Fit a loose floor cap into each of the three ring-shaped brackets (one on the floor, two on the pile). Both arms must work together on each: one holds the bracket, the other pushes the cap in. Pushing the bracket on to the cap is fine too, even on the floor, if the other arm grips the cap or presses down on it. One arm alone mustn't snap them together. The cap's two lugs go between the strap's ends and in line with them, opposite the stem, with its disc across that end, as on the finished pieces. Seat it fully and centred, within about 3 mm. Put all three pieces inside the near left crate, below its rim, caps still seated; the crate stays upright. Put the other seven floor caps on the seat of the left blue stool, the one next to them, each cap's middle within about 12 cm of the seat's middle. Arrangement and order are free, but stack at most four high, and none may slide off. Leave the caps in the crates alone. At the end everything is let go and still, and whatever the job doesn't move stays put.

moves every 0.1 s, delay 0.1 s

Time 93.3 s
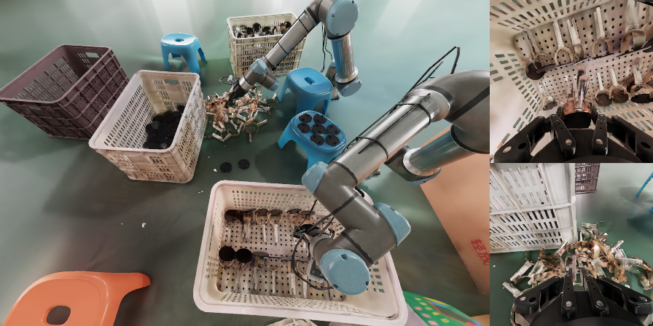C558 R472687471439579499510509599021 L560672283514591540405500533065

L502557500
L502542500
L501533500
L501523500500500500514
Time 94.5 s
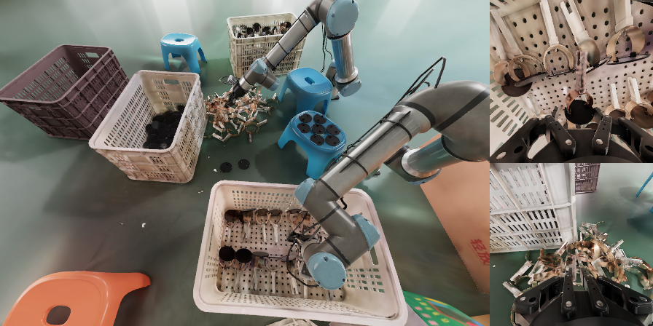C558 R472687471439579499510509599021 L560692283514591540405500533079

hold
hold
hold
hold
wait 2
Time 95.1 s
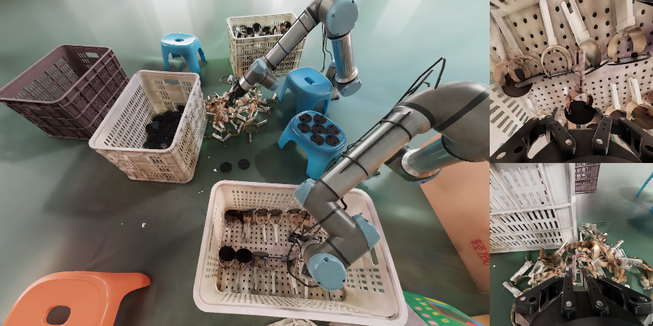C558 R472687471439579499510509599021 L560692283514591540405500533079

hold
R498502500
R496505500499500501500
R494508500
R492511500
R491513500
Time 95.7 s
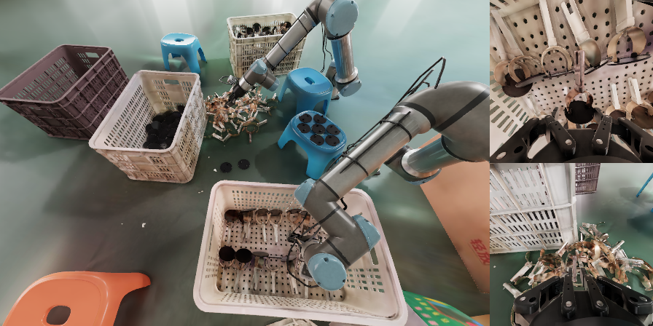C558 R471688471439579499510509599021 L560692283514591540405500533079

R491513500
R491513500
R491513500
R491514501
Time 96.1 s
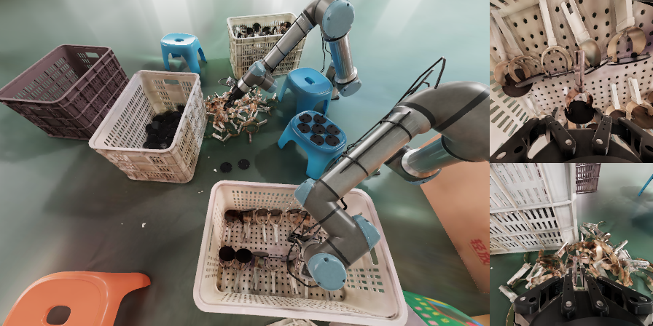C558 R469690471438579499510510599021 L560692283514591540405500533079

R491514501
R491514501
R491514501
R491513500
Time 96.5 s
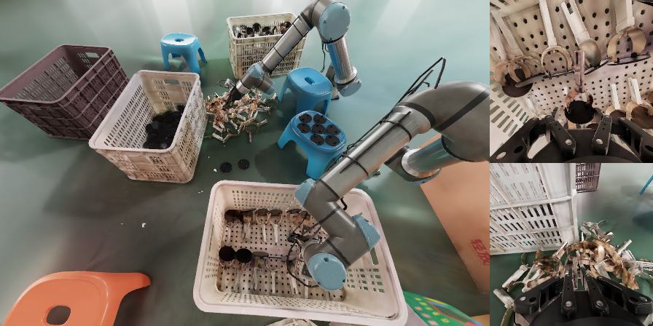C558 R467693471438579499510510599021 L560692283514591540405500533079

R492512500
R494509500
R496507501
R498505501
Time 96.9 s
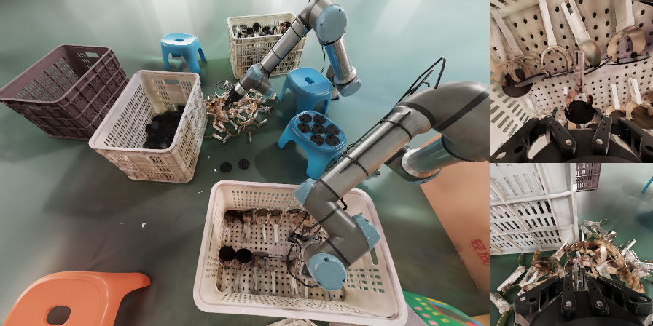C558 R465695470438579499510510599021 L560692283514591540405500533079

R499504501
R500503501
R500503501
R500502501
hold
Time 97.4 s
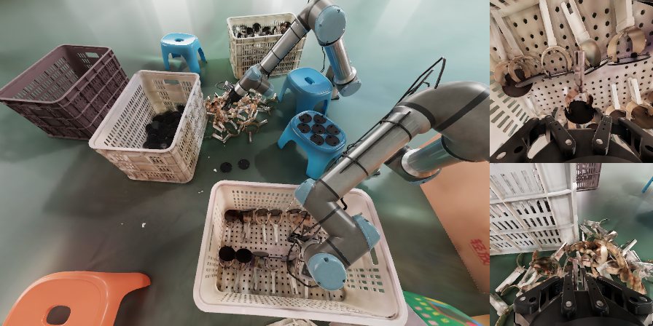C558 R465696471438579499510510599021 L560692283514591540405500533079

hold
hold
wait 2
R500499499501500500479 L500491500
R500499498503500500479 L500483500
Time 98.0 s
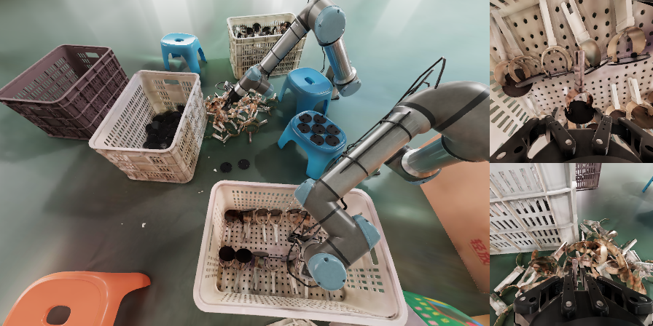C558 R465696471438579499510510599021 L560692283514591540405500533079

R500499498504501500479 L500459501
R500500497505501500490 L499437500
R500495497504501499491 L497415503500501501500
R500490498503500499491 L495400505501502502500
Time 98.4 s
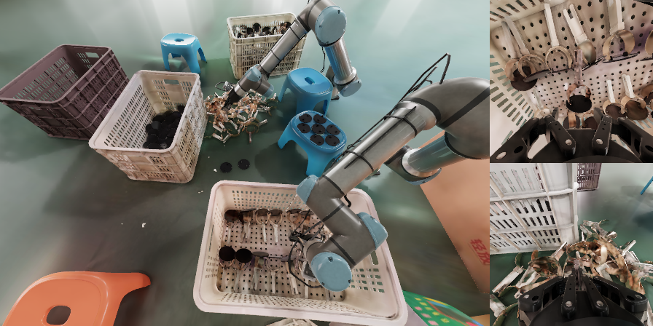C558 R464696471438579501511507599009 L560684283514591540405500533079

R501480498502500500491 L490391511501505505500
R500470499 L485387517501508508500
R500467499 L477388527501512513500
R500468499 L470391535502516516500
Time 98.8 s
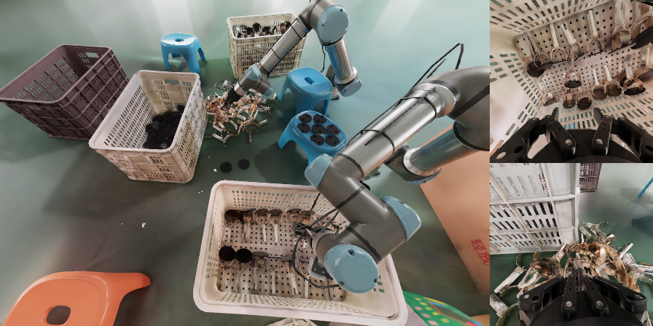C558 R465693470439579503511505599009 L558659285512591540407496536079

R500476499 L459402547502522522500
R500484499 L450412557501527527500
R500490499 L439429568500532533500
R500494499 L432444576498536537500
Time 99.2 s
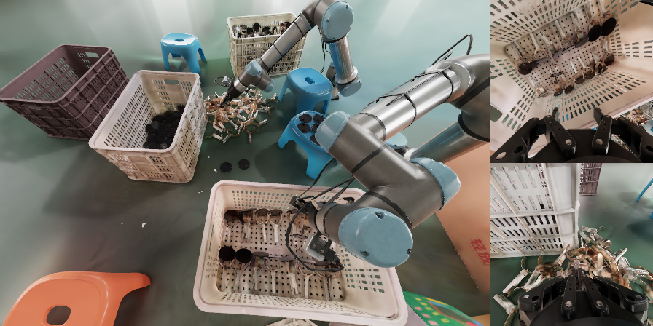C558 R464687470439579503511505599009 L549635295503592540416481550079

R500496499 L426462582496539540500
L423477586494541541500
L421490588492541542500
L420498590490541542500
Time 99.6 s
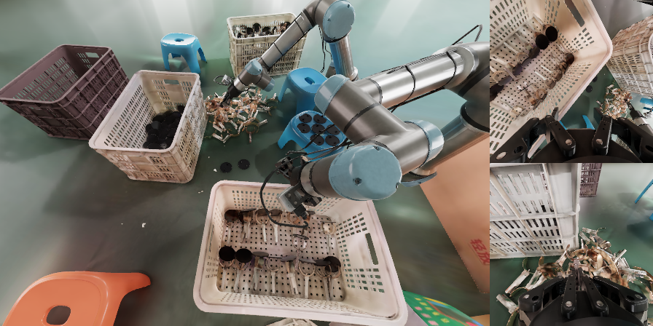C558 R464685470438579503511505599009 L531625314486591539445460574079

L421505590487541542500
L421511590485540542500
L423522588483539541500
L425531587482537540500
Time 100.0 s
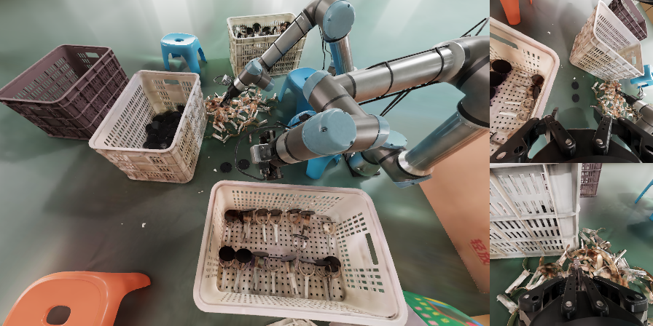C558 R464685470438579503511505599009 L511626335467587538489457589079

L430547581481534538500
R501502500 L434561576481531535500
R501502500 L443576566482526530500
R501502500 L451588558484522526500
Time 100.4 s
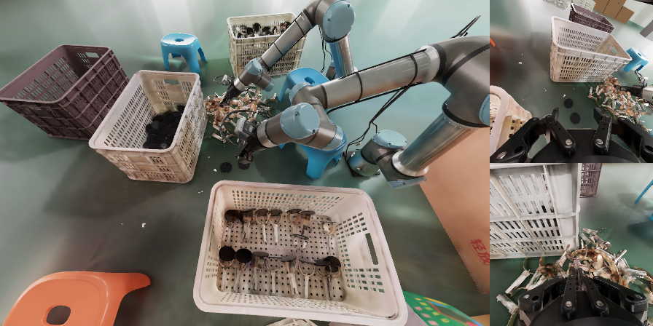C558 R464685470438579503511505599009 L493635354451579537528474593079

L461599547486518521500
L469607538489514517500
L477613528491511513500
L484616521493508509500
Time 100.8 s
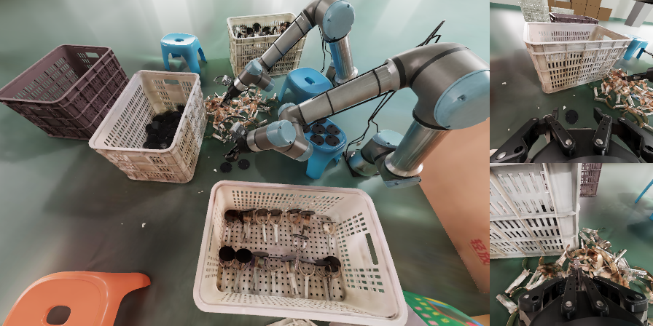C558 R465686470438579503511505599009 L482658366442573536546492589079

L490614513496505506500
L495611508497503504500
L498592505
L500574502
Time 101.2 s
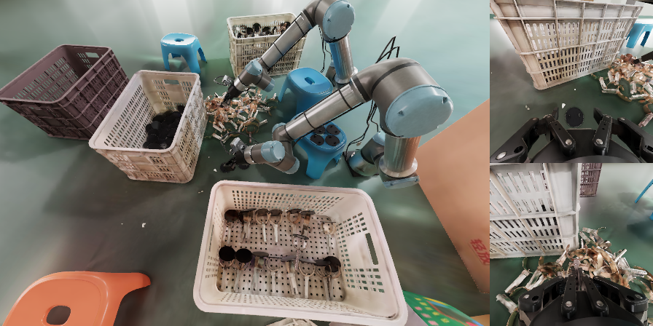C558 R465686470438579503511505599009 L479685370440571536550499586079

L501549501
L501531501
L501517500
L501510500
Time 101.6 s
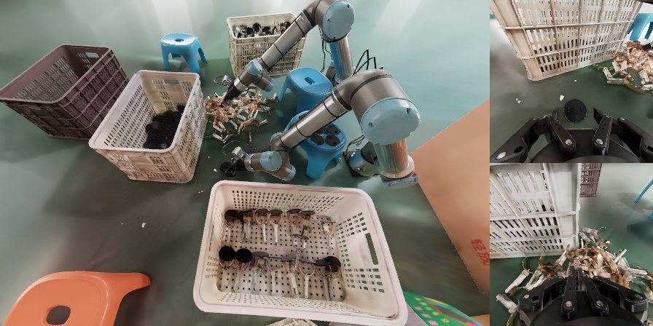C558 R465686470438579503511505599009 L479698371439571536551500586079

L500506500
L500504500
L500503500
hold
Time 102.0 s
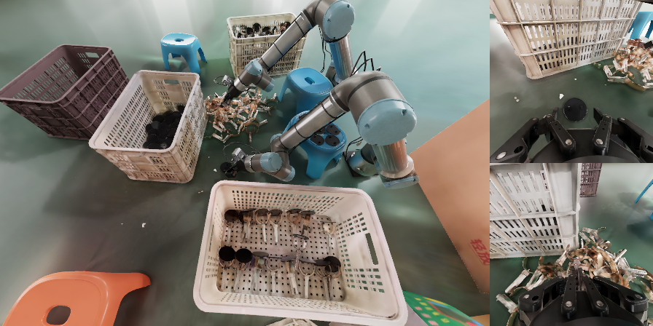C558 R465686470438579503511505599009 L479700371439571536551500586079

hold
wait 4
L500489500
L500479500
L500454500
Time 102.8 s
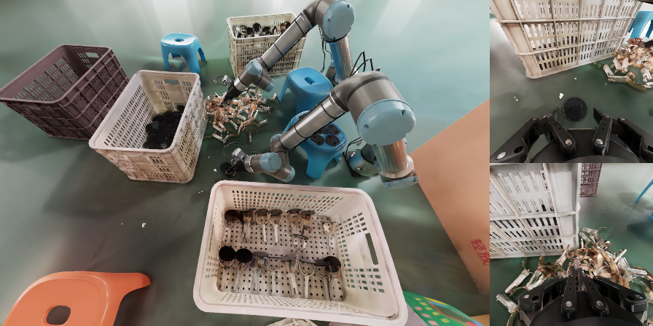C558 R465686470438579503511505599009 L479700371439571536551500586079

L500432500
L500430500
L500435500
L501453500
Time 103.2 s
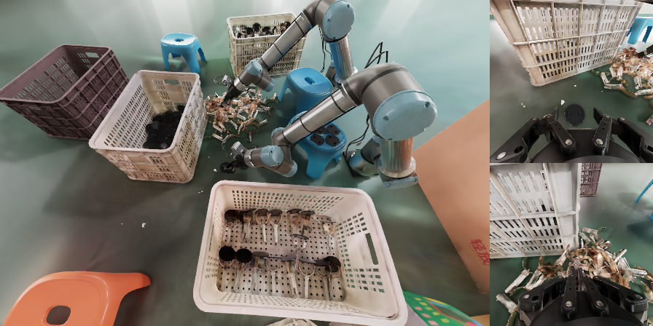C558 R465686470438579503511505599009 L479687371439571536551500586079

L501470500
L501483500
L500491500
L500495500
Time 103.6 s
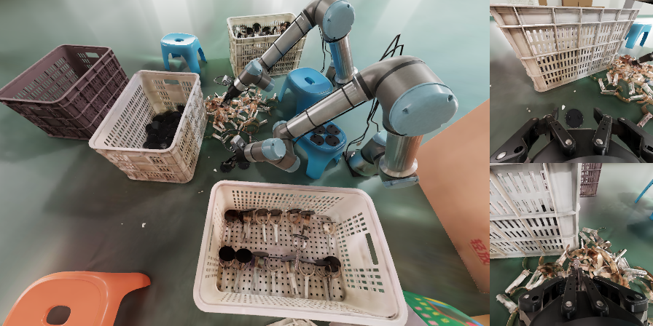C558 R465686470438579503511505599009 L479679371439571536551500586079

L500498500
hold
hold
hold
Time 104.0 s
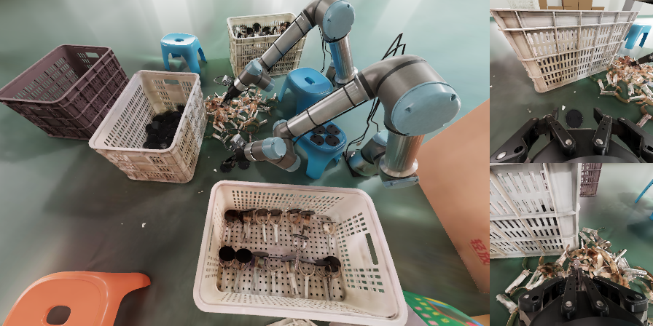C558 R465686470438579503511505599009 L479677371439571536551500586079

hold
L500511500
L500521500
L500547500
L501568501
L501570501
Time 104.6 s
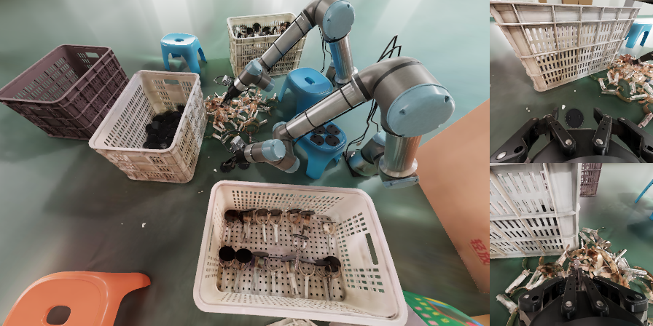C558 R465686470438579503511505599009 L479682371439571536551500586079

L501565501
L501547501
L501530500
L501518500
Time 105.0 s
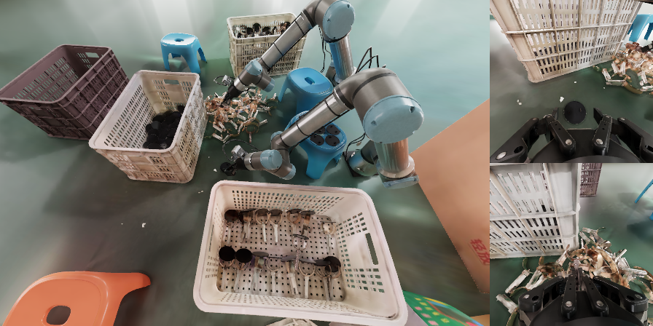C558 R465686470438579503511505599009 L479697371439571536551500586079

L501510500
L501506500
L501504500
L501502500
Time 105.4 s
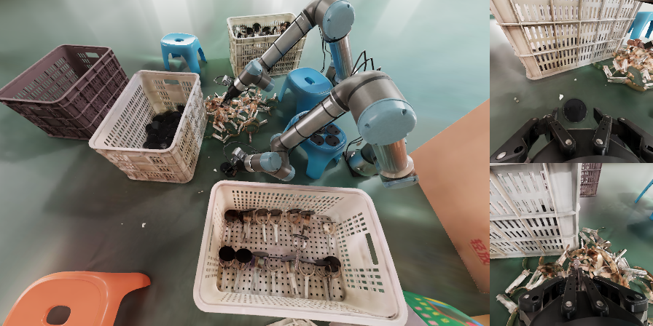C558 R465686470438579503511505599009 L479700371439571536551500586079

hold
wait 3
R501493498498501499491
R503486495495502499491
R510474483485508497491
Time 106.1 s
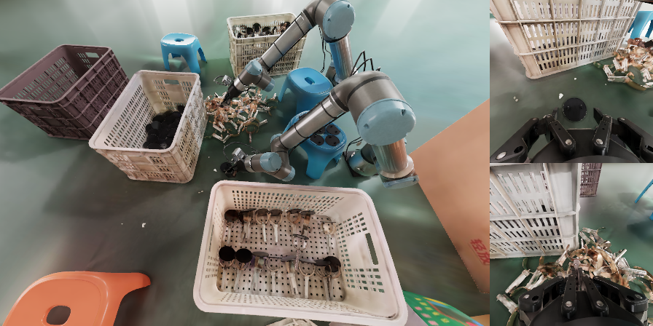C558 R465685470439579503511505599009 L479700371439571536551500586079

R516463471476513495491
R526452453462521490491
R535444439451527486491
R542439426442533480491
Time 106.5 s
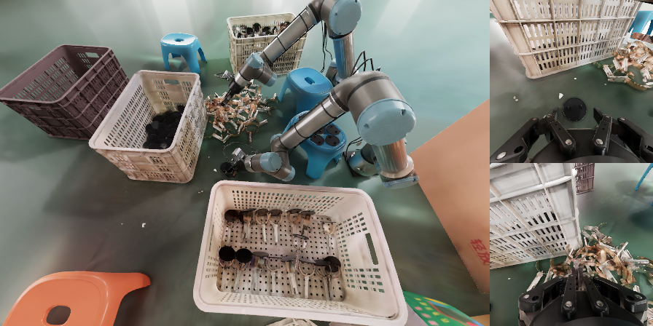C558 R468678464442581494521522595009 L479700371439571536551500586079

R547436419437537476491
R550435414436538470491
R551435412436539466491
R552435411437538461491 L494506503
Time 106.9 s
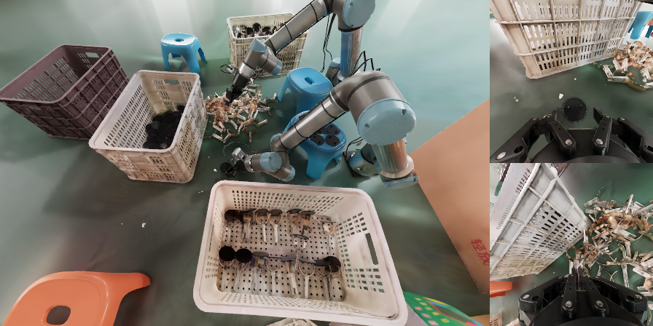C558 R479663445451581468553557563009 L479700371439571536551500586079

R552435411438537457491 L489512506
R552436412440534453491 L483520510
R551436413442532450491 L479527513
R547442421449526451491 L482526511
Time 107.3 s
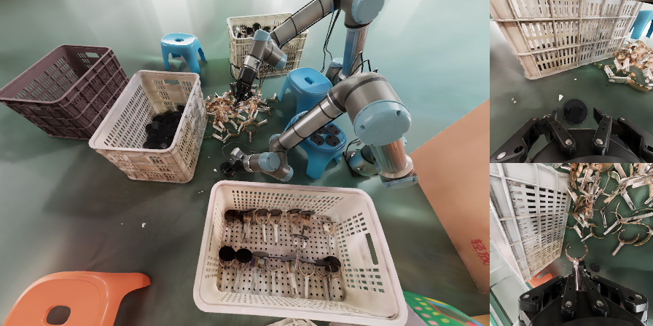C558 R491648424463571440584552510009 L477702372439571536551500586079

R542447429455522454491 L487523508
R533459445466516463491 L492518505
R525469459475511471491 L496513503
R516482474484507481491 L498509502
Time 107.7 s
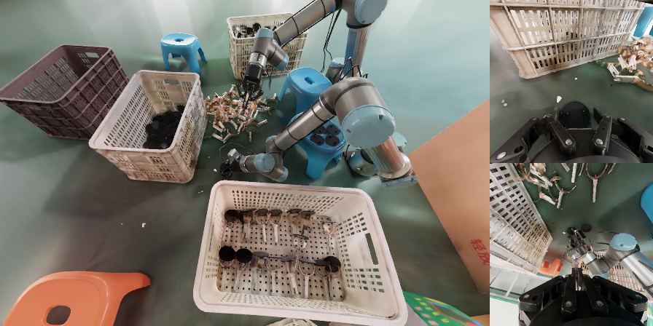C558 R501634406473556421596515478009 L473707374439571536551500586079

R510490484491504489491 L499506501
R505496491495502494491 L500504500
R503499495498501497491 L500503500
R501501498 L500503500
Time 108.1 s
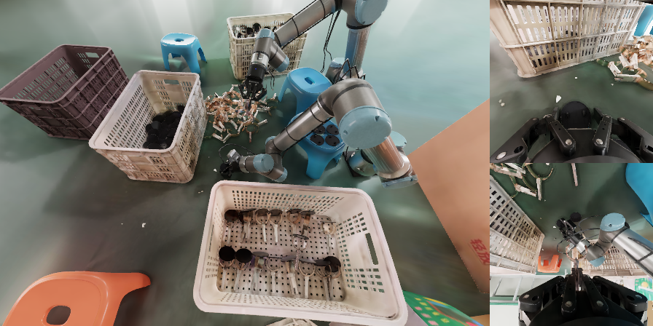C558 R504631401476551417596501473009 L473708375439571536551500586079

hold
hold
hold
hold
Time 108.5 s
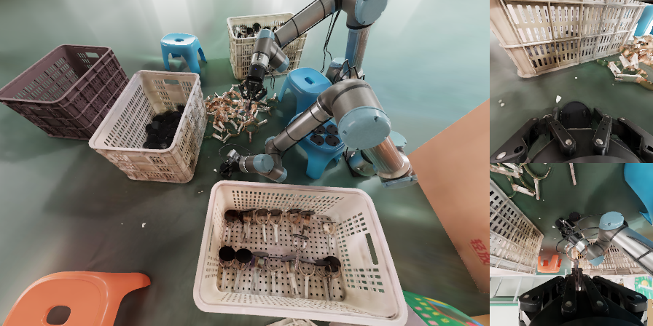C558 R505631401477550417596500473009 L473709375439570536551500586079

hold
L501500500
L501498500
L501498500
L501498500
L501498500
L501498500
L501498499500500499470
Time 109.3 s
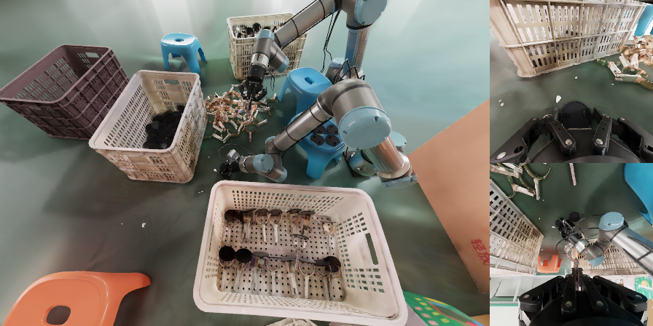C558 R505631401477550417596500473009 L473709375439571536551500586079

L502498499500500499470
L502498499500500500470
L501498499
L501499499500500500478
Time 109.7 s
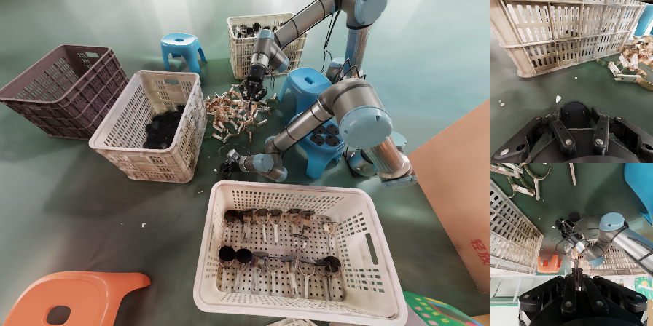C558 R505631401477550417596500473009 L473708375439571536551500586068

L501501499500500500484
L501501499500500500484
L500501499500500500484
R500499499 L501493500
R500498498 L501485500
R500497494501499500491 L506474502497508498490
R500496491502499501491 L511464504494515496490
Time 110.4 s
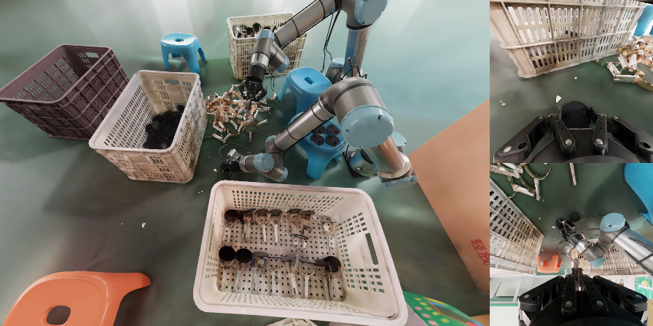C558 R504631401477550417596500473009 L474707375440571536551500586065

R501495486504499501491 L520456507491527493490
R501494483505499501491 L527449509489538491490
R501493479507499501491 L534444511489546491490
R501492476508499501491 L538441513491552491490
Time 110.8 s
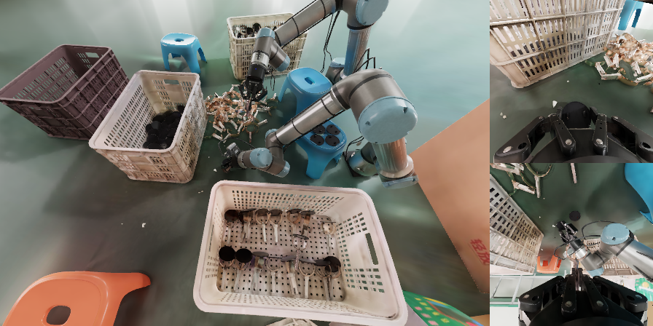C558 R504629398477552418596501473009 L478698376451577541567502574065

R500493475507499500491 L541438513495556492490
R500495475507499500491 L543437514498558494490
R499499476506499500491 L543436514503558495490
R499502478505499500491 L543435514508558497490
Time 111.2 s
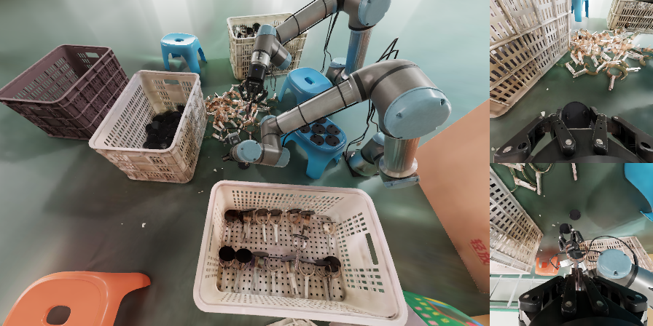C558 R504627393477557421597503474009 L487684379480583552593500537065

R498506480503499500491 L539439514511552498490
R498509482 L536443513513547499490
R497511483 L532448512514540500490
R497512485 L528453512514535500490
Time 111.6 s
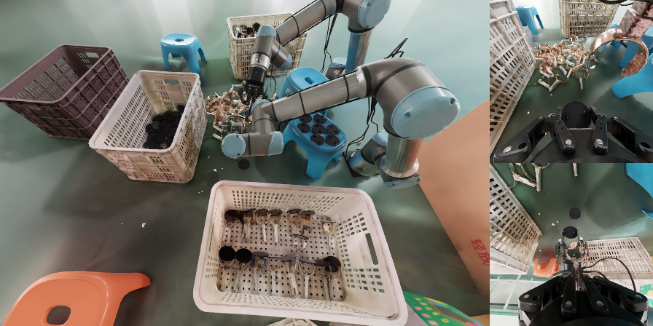C558 R504628388477559423597504475009 L497670383508579561600496492065

R497511488 L523461511512527500490
R498509490 L518467511510520500490
R499507493 L511477508507513500490
R499505496 L506486506504507500490
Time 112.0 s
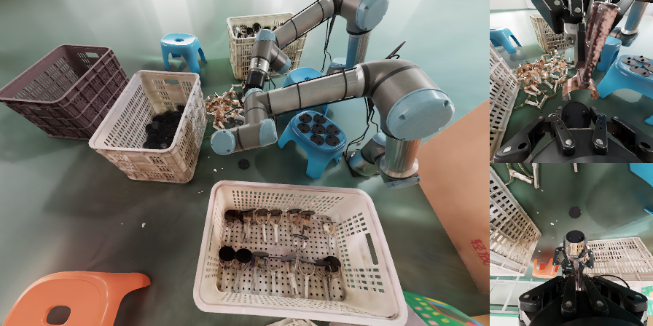C558 R503630385477560423597504475009 L503660385523572565595498468065

R500504497 L503493504502504500490
R500503498 L501497502
R500502499
hold
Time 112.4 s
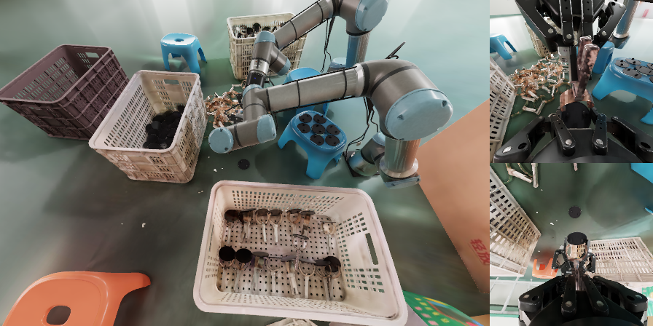C558 R503631384477560423597504475009 L504657386526571566593499463065

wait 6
R500502499
R499505497501501499491
R499507496
R498510494501501498491
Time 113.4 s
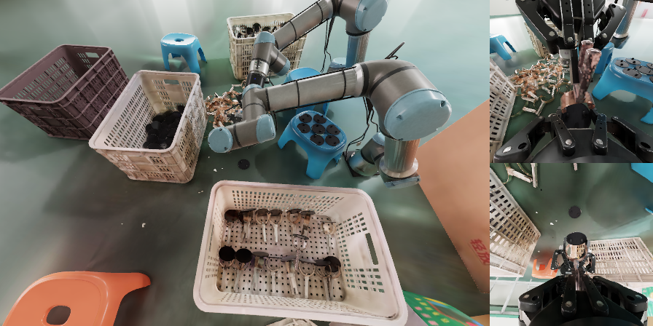C558 R503631384478560423597504475009 L504657386527571566593499463065

R498508495
R499506496
R499504498
R500503499
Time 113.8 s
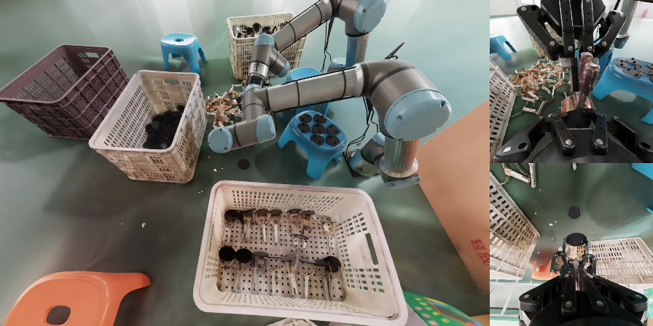C558 R503633383478561424597503474009 L504657386527571566593499463065

hold
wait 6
R499503501
R499507501500501501491
R499508501
